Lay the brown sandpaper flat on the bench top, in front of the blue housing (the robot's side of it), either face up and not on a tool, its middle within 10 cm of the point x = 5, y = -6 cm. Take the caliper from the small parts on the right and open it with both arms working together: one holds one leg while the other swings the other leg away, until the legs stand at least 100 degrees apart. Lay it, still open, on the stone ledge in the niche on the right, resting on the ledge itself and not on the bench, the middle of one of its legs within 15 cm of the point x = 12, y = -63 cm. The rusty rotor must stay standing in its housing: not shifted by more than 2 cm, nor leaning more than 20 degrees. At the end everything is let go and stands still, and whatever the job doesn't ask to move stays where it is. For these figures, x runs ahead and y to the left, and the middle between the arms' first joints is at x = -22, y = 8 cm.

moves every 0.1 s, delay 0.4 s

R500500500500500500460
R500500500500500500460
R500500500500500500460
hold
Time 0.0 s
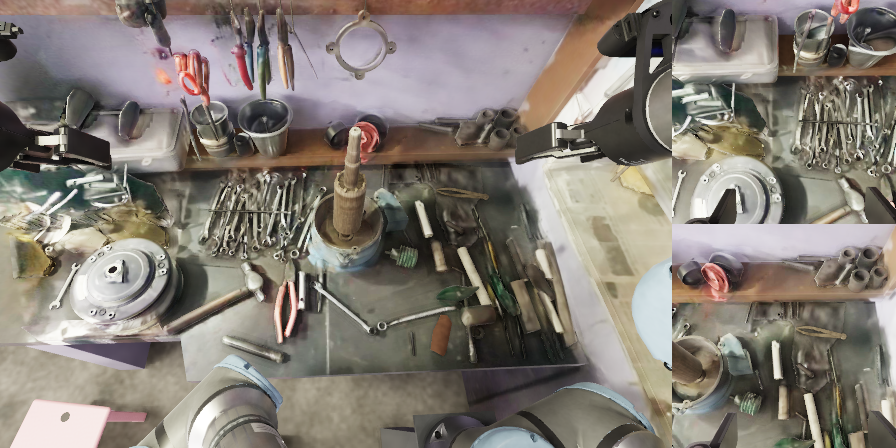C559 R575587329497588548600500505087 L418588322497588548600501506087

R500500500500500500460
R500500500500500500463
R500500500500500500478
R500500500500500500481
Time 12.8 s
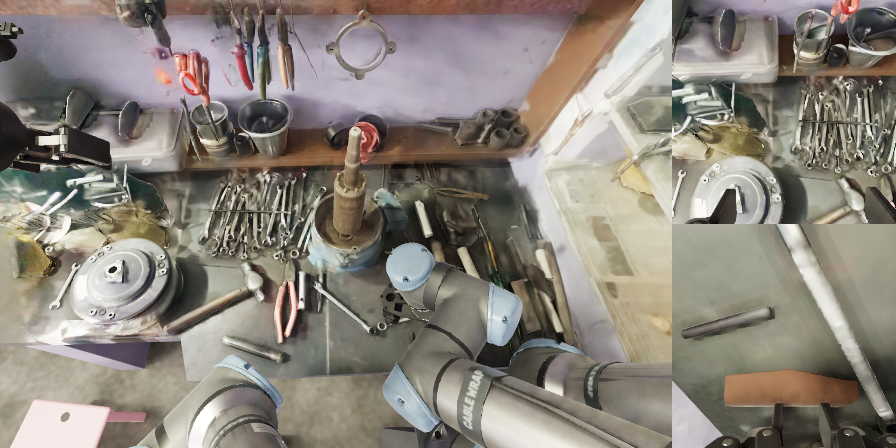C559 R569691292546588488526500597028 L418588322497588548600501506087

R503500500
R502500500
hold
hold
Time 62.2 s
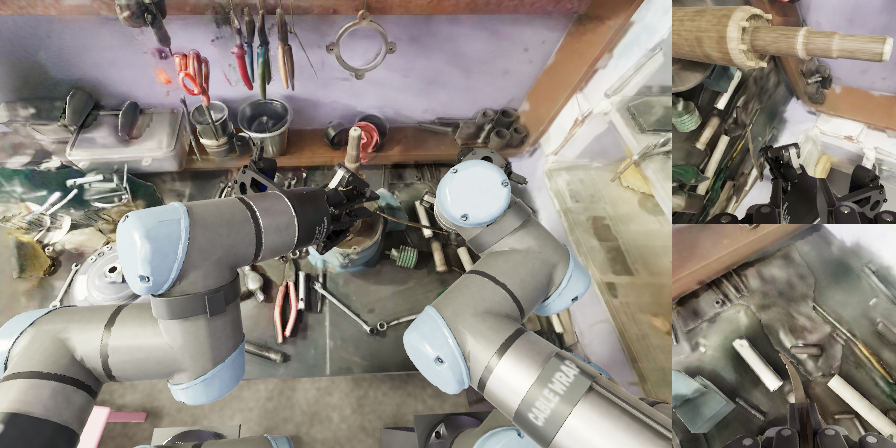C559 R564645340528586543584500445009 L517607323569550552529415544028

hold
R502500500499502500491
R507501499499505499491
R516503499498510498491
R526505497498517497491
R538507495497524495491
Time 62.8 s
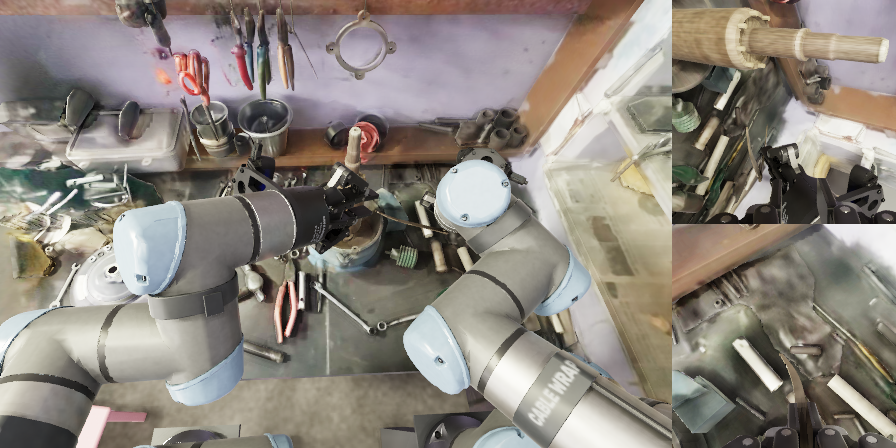C559 R564645340528586543584500445009 L517607323569550552529415544028

R548508493497530493491
R558507489498536491491
R565506486498541489491
R571504482499544486491
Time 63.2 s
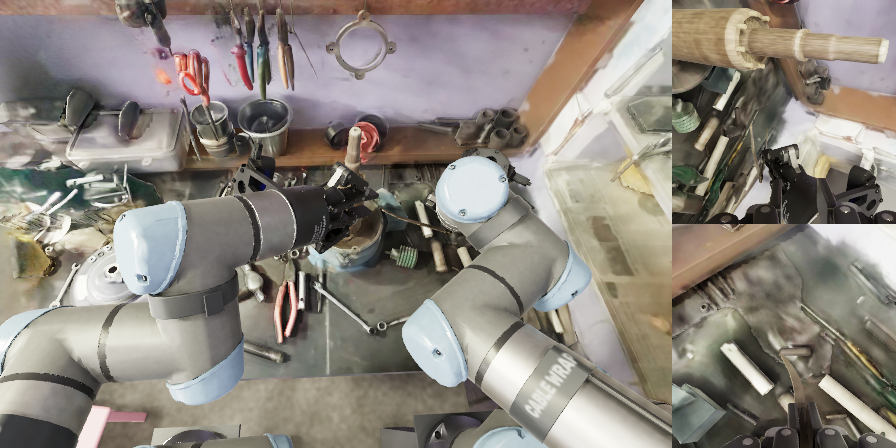C559 R566646340531586540581499441009 L517607323569550552529415544028

R575501478500546484491
R577498474501547482491
R578494471503547479491
R577491469504546477491
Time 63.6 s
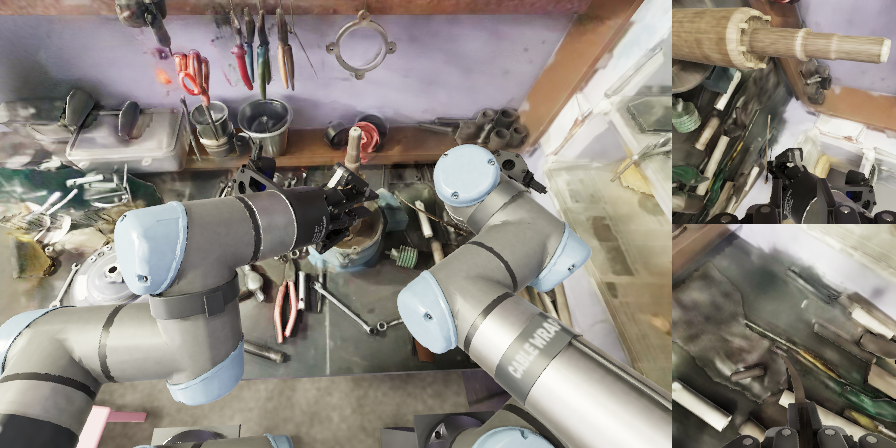C559 R580648338547584526558492419009 L517607323569550552529415544028

R574488468504543476491
R570485468504540475491
R565483468504537475491
R559482470504533475491
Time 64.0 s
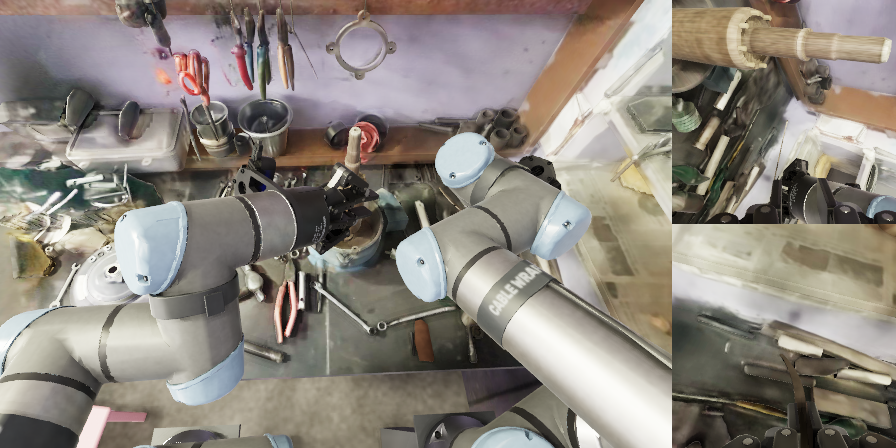C559 R599648332565576504521487403009 L517607323569550552529415544028

R553482472504528477491
R546483476504524479491
R538485479503519481491
R530487484502515485491
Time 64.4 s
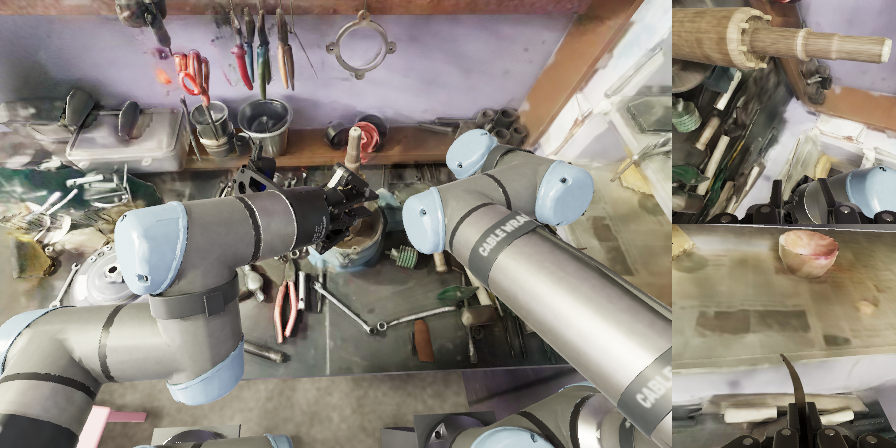C559 R615645325576563484488489401009 L517607323569550552529415544028

R522491489502511489491
R514494493501507493491
R508497496501504496491
R504498499
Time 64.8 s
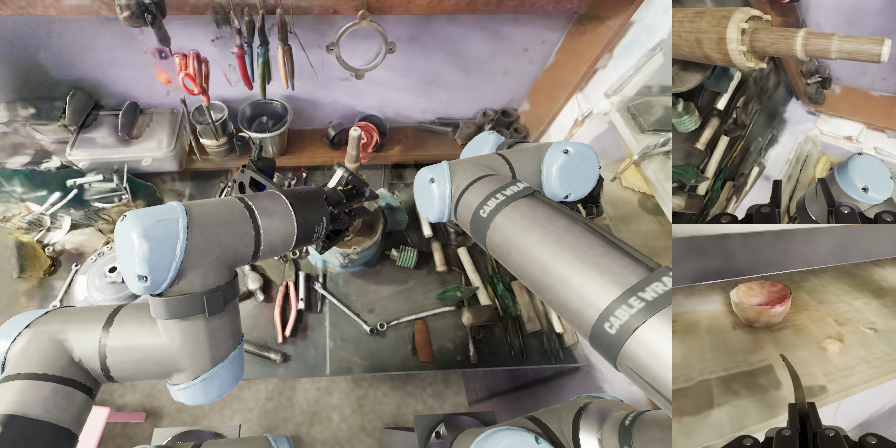C559 R628640318581548466462498407009 L517607323569550552529415544028

hold
hold
hold
hold
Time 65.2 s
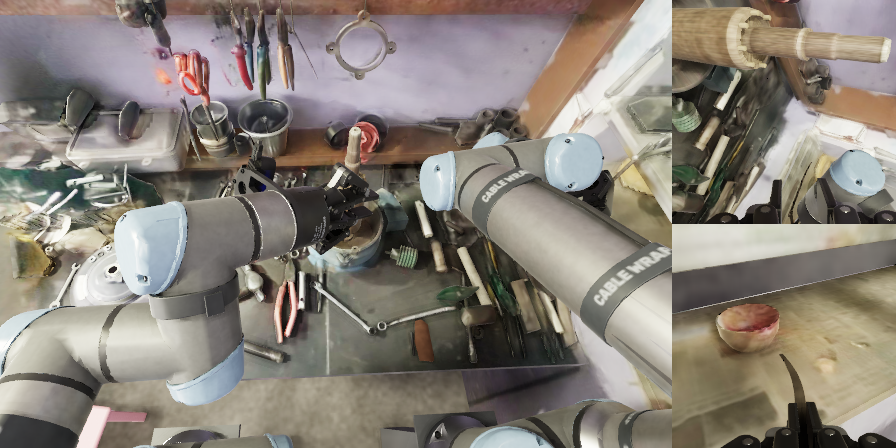C559 R632639316582542461456502410009 L517607323569550552529415544028

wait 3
R506504498
R521514493
R542527485500499501491
R561537475
R573541465
R574538459499500500491
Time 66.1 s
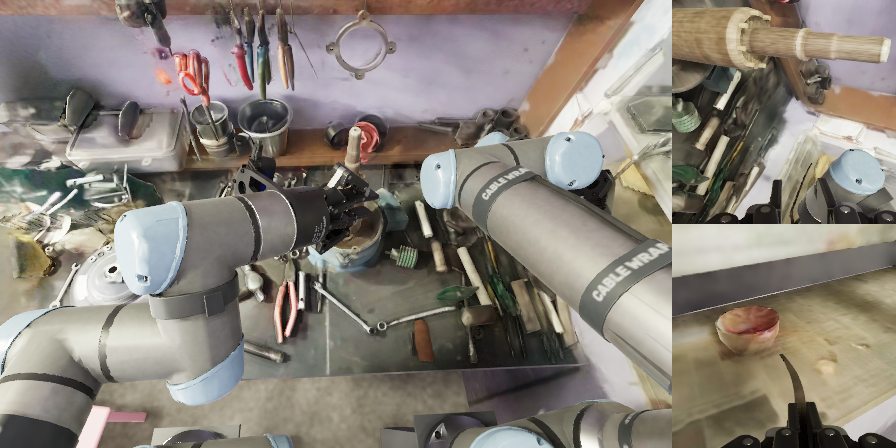C559 R633639316582542460455503411009 L517607323569550552529415544028

R561530462
R542520471
R525512481
R513506489
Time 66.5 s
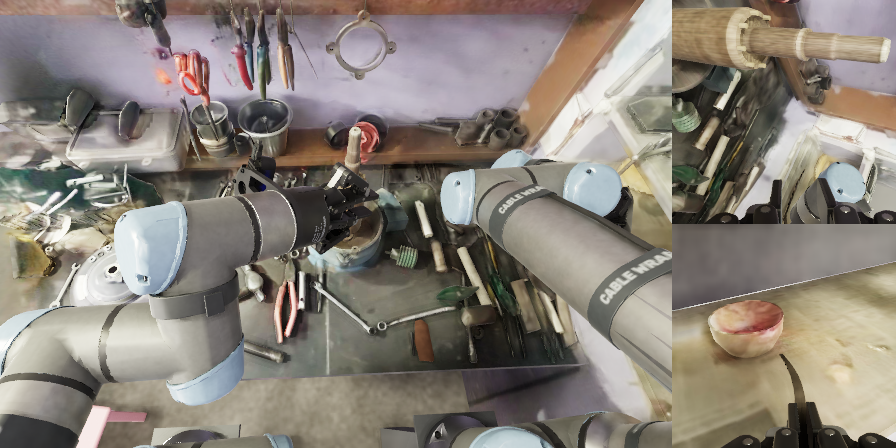C559 R646646311582543461456502410009 L517607323569550552529415544028

R506503494
R502501497
hold
R498499501
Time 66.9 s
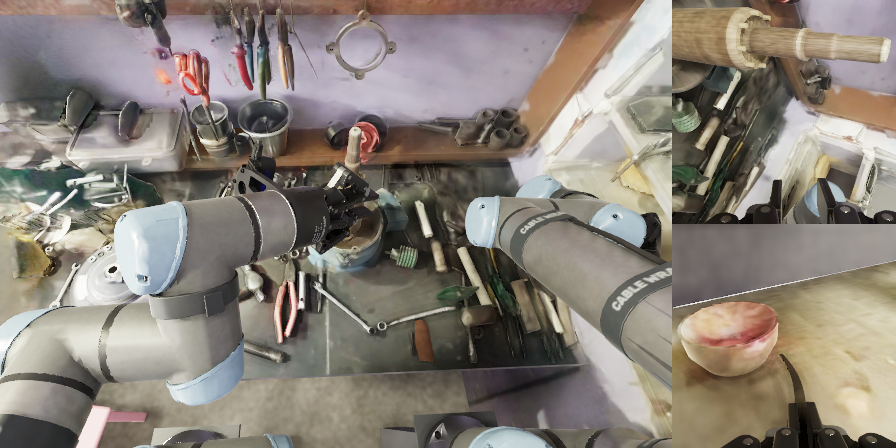C559 R658652304582542461456502410009 L517607323569550552529415544028

R498499502
R498499502
R498499502
R499499502
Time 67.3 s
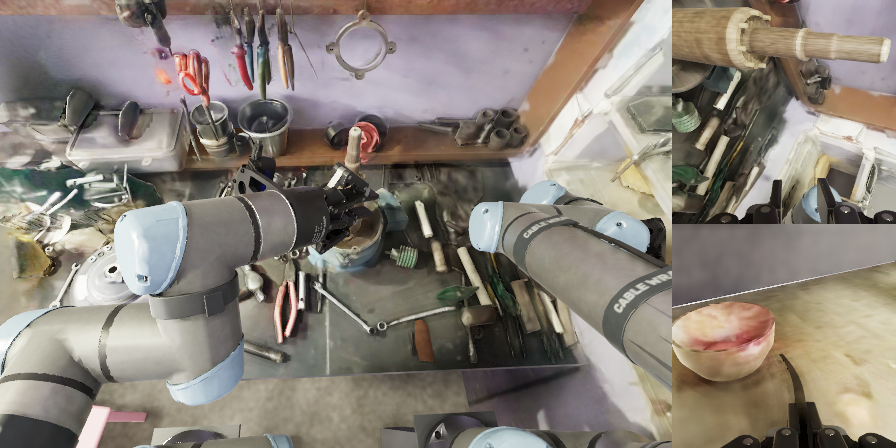C559 R659653303582542460456502410009 L517607323569550552529415544028

R499499502
hold
hold
hold
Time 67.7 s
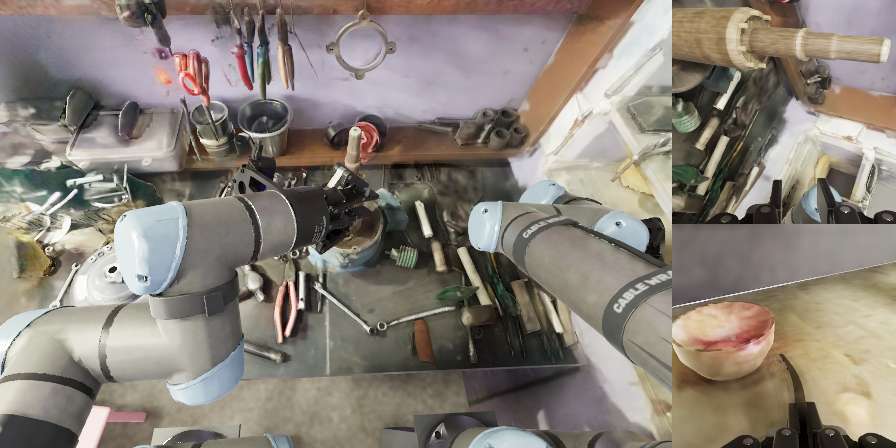C559 R659653303582542460456501410009 L517607323569550552529415544028

hold
hold
R501501499
R502502499
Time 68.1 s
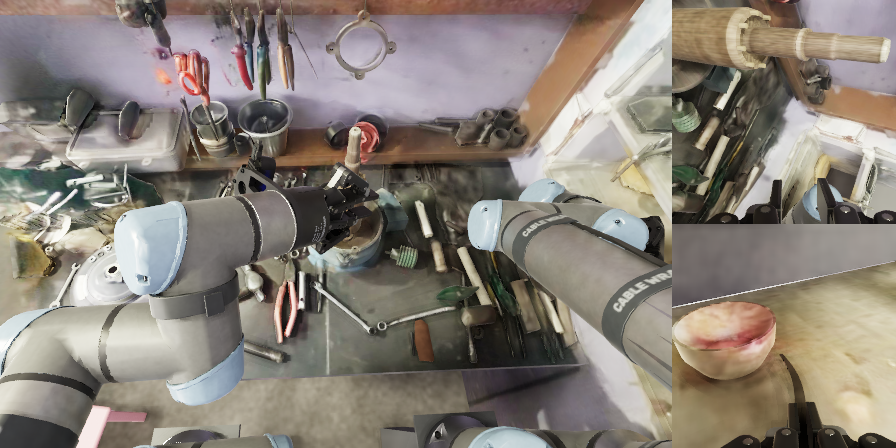C559 R659653303582542460456502410009 L517607323569550552529415544028

R502502498
R502503498
R501503498
R501503499
R501504499
R500504499
R500504499
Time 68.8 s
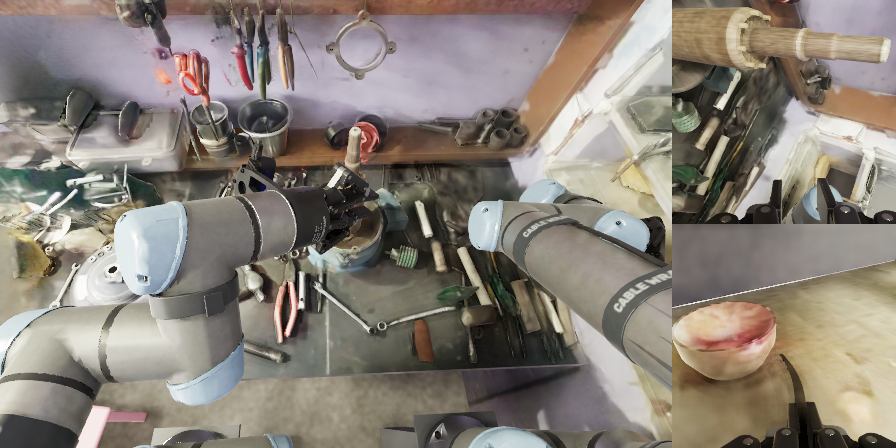C559 R659653303582542461456502410009 L517607323569550552529415544028

R500504499
R500503500
R500503500
R500503500
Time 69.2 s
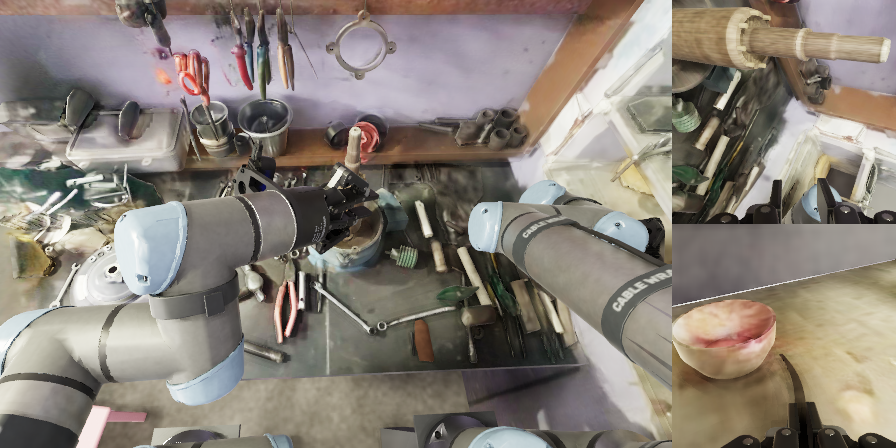C559 R659653303582542461456502410009 L517607323569550552529415544028

R500504500
R500504499
R500504499
R500500500
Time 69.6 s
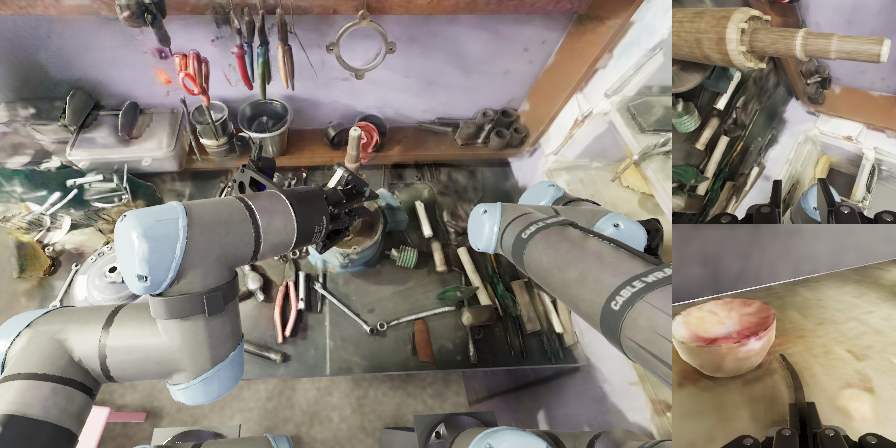C559 R659654303582542461456502410009 L517607323569550552529415544028

hold
R500499500
R500498500
hold
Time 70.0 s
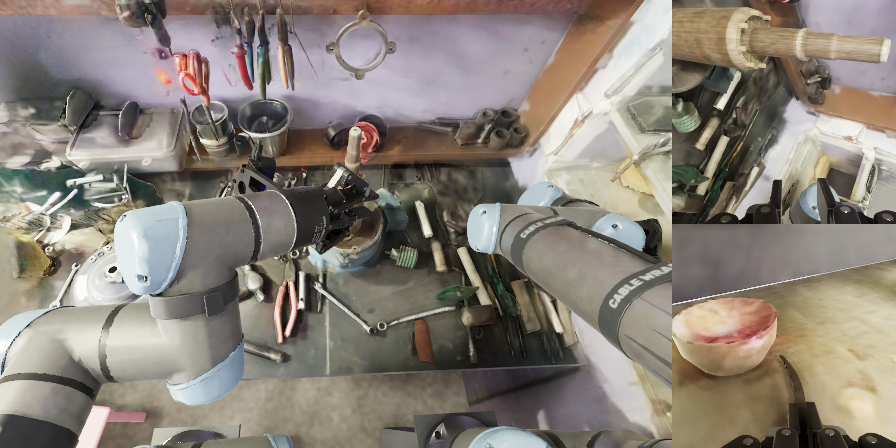C559 R659654303582542461456502410009 L517607323569550552529415544028

R500498500500500500515
R500498501500500500515
R500499501500500500515
R500499501500500500515
R500499500500500500513
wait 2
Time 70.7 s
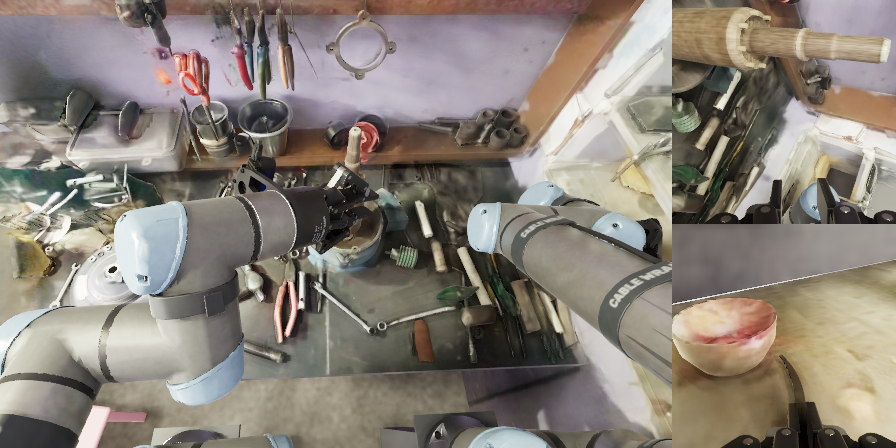C559 R659654303582542460456502410009 L517607323569550552529415544028

hold
hold
hold
hold
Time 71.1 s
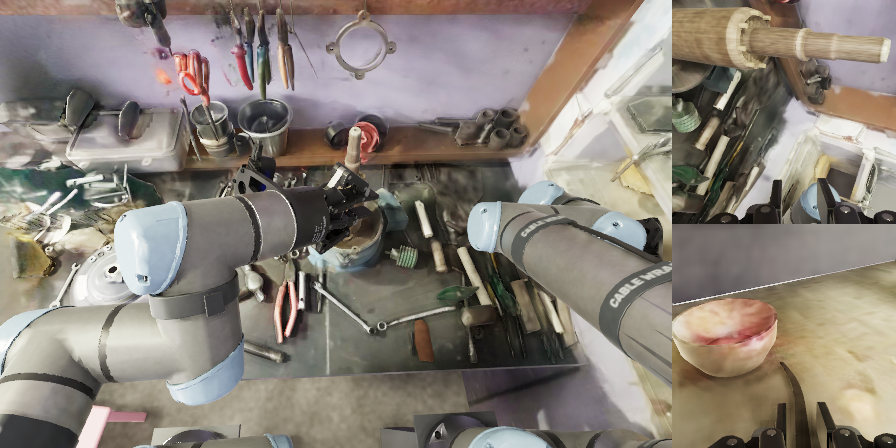C559 R659654303582542460456502410024 L517607323569550552529415544028

hold
R496496502
R493492503
R493492503
R494494503
R497496502
R498498502
R499499502
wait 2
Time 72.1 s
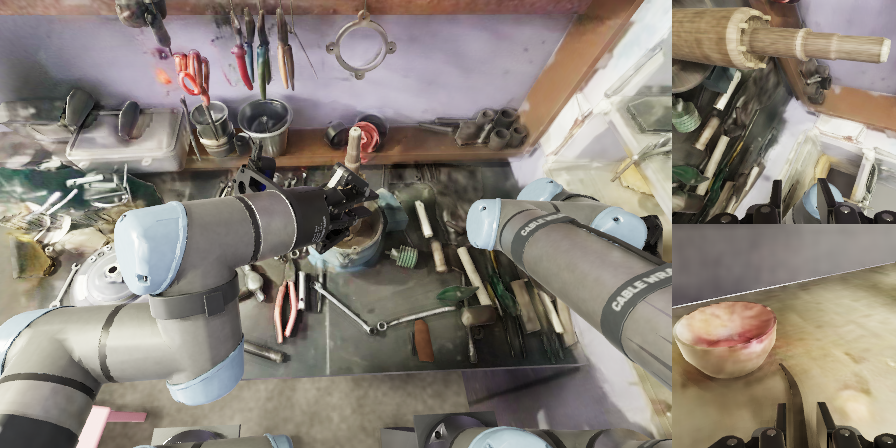C559 R658652304582542460456501410024 L517607323569550552529415544028

hold
hold
R495498504
R481493516501500501500
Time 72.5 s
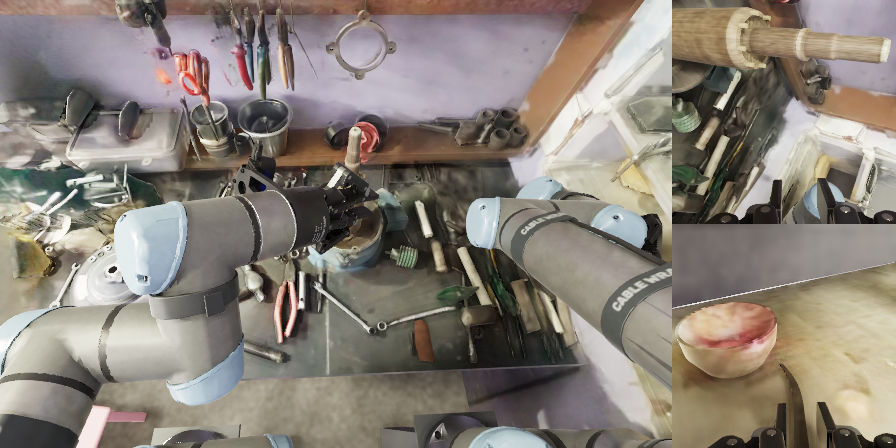C559 R658652304582542460456502410024 L517607323569550552529415544028

R461485532
R437474546501499502500
R416462553
R401452552
R396446544499500499500
R403446533
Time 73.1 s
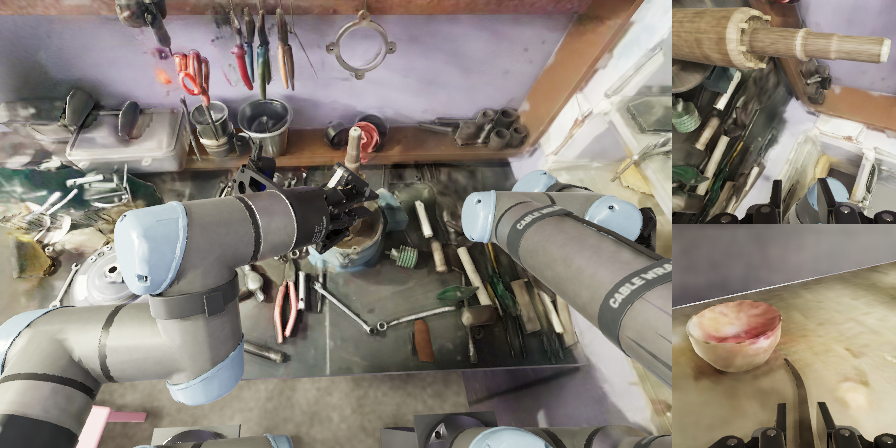C559 R653650308581543461456502410024 L517607323569550552529415544028

R423455521
R448468512
R469481506
R484490503
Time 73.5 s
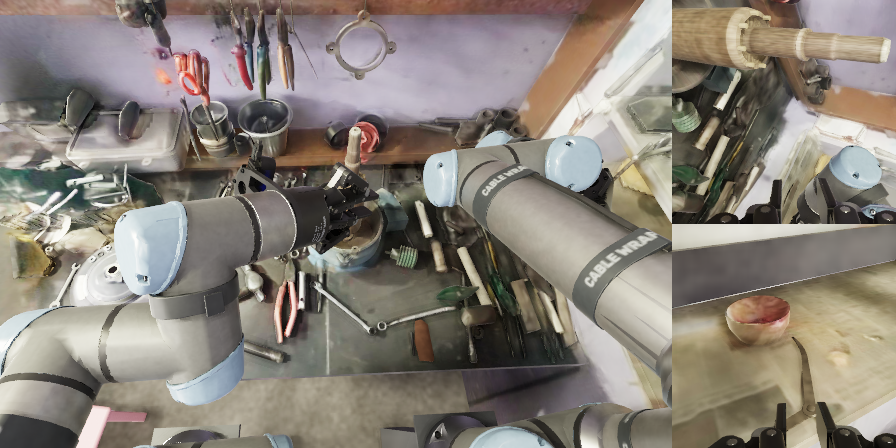C559 R635642319581544462456502410024 L517607323569550552529415544028

R493495501
R497498500
hold
hold
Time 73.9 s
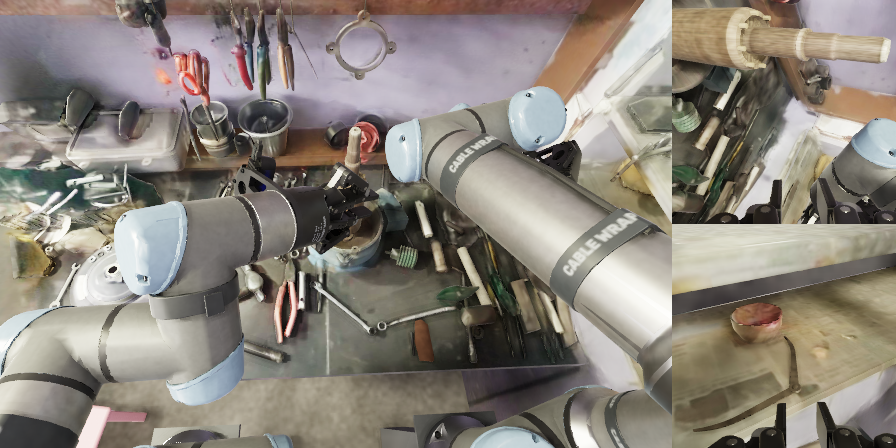C559 R617631324582543461456502410024 L517607323569550552529415544028

hold
hold
hold
hold
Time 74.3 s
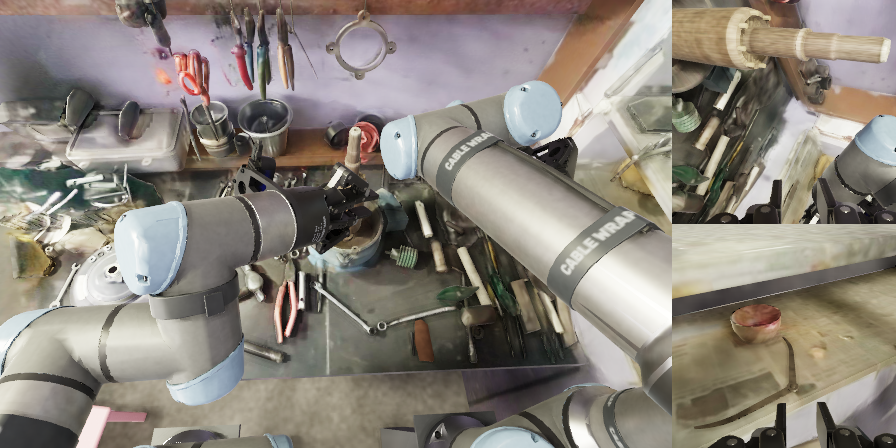C559 R615630324582542461456502410024 L517607323569550552529415544028

hold
hold
hold
hold
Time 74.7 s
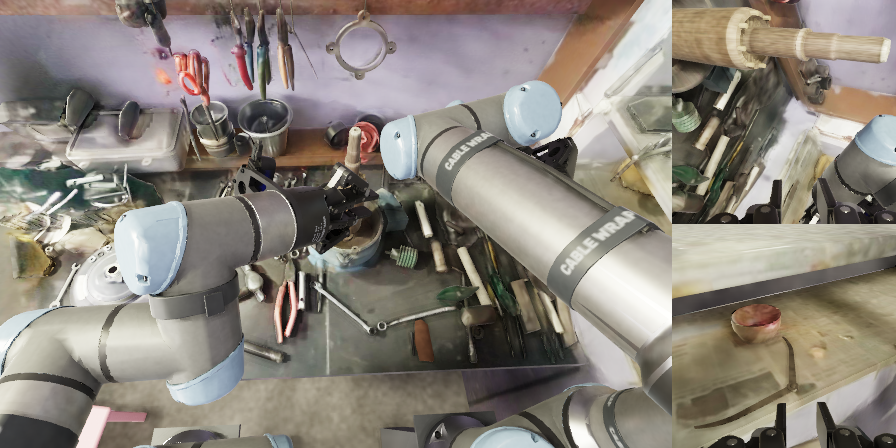C559 R615630324582542461456502410024 L517607323569550552529415544028

hold
hold
hold
hold
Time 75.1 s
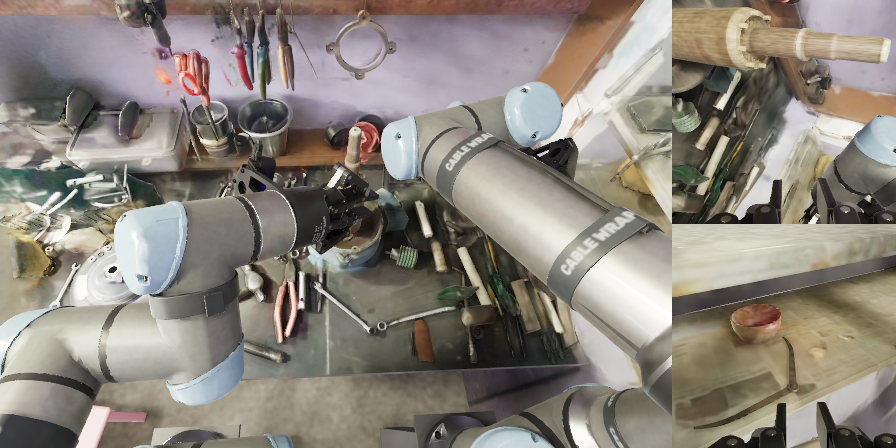C559 R615630324582542461456502410024 L517607323569550552529415544028

hold
hold
hold
hold
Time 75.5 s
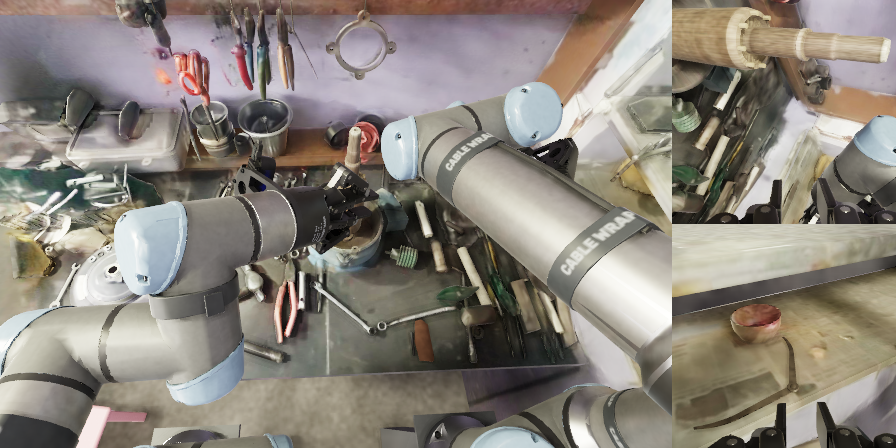C559 R615630324582542461456502410024 L517607323569550552529415544028

done
